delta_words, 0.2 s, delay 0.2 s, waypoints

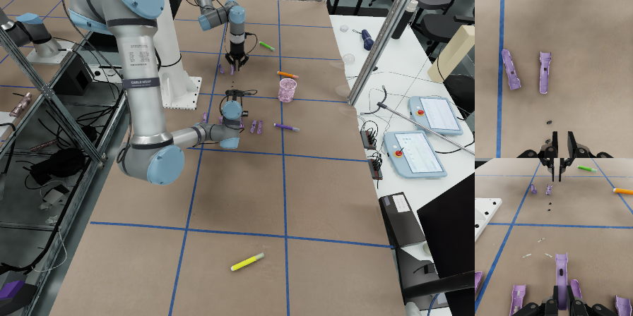R -3 949 923, 4 75 65, 100 0 -6, 16. L 5 913 1251, 0 100 0, 100 0 -9, 18. Camera 1005, 1 83 56, 100 -1 0

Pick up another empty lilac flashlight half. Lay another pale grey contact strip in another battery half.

R left 8 down 15 near 38 tipaway 0 close 15 L down 1 near 1 tipaway 0 close 1
